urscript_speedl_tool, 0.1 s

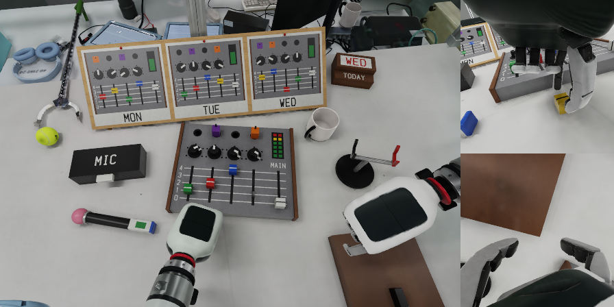R 307 629 89, 0 100 0, -93 0 -37, 51, tips 30 98 209, 31 162 208, 11 102 144, -14 105 142, -31 108 141. L -63 747 116, 0 100 0, 9 0 100, 46, tips -31 93 213, -34 151 215, -14 98 148, 10 103 143, 26 109 141. Camera 779, 0 89 46, 100 0 0

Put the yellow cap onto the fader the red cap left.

speedl(in_tool([0.000, 0.000, 0.000, 0.00, 0.00, 0.00]), a=5) # right
rq_move(111) # right
set_thumb([0.000, 0.000, 0.000]) # right
set_index([0.000, 0.000, 0.000]) # right
set_middle([0.000, 0.000, 0.000]) # right
set_ring([0.000, 0.000, 0.000]) # right
set_little([0.000, 0.000, 0.000]) # right
speedl(in_tool([-0.001, 0.001, 0.041, 0.00, 0.00, 0.00]), a=5) # left
rq_move(113) # left
set_thumb([0.000, 0.000, 0.000]) # left
set_index([0.000, 0.000, 0.000]) # left
set_middle([0.000, 0.000, 0.000]) # left
set_ring([0.000, 0.000, 0.000]) # left
set_little([0.000, 0.000, 0.000]) # left
